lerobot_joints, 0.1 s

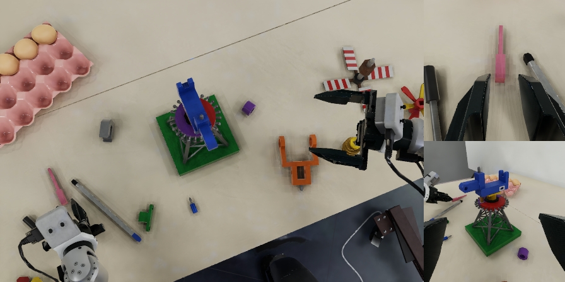R joints -14 -51 -19 -3 48 19 66, 287 -171 194, 49 87 -5, 87 -49 -1, 81. L joints -14 47 -12 -2 -56 20 26, 331 267 25, 86 14 -49, 17 -98 2, 25. Camera 141 53 829, 26 -9 -96, -33 -94 0
{"right_j1.pos": -13.6, "right_j2.pos": -51.3, "right_j3.pos": -19.4, "right_j4.pos": -3.5, "right_j5.pos": 48.3, "right_j6.pos": 19.2, "right_j7.pos": 65.6, "right_grip.pos": 99, "left_j1.pos": -14.3, "left_j2.pos": 46.8, "left_j3.pos": -11.7, "left_j4.pos": -2.2, "left_j5.pos": -56.1, "left_j6.pos": 20.1, "left_j7.pos": 26.2, "left_grip.pos": 30}

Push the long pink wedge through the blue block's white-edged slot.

{"right_j1.pos": -13.6, "right_j2.pos": -51.3, "right_j3.pos": -19.4, "right_j4.pos": -3.5, "right_j5.pos": 48.3, "right_j6.pos": 19.2, "right_j7.pos": 65.6, "right_grip.pos": 100, "left_j1.pos": -14.0, "left_j2.pos": 47.2, "left_j3.pos": -11.5, "left_j4.pos": -2.3, "left_j5.pos": -56.1, "left_j6.pos": 20.1, "left_j7.pos": 26.3, "left_grip.pos": 29}
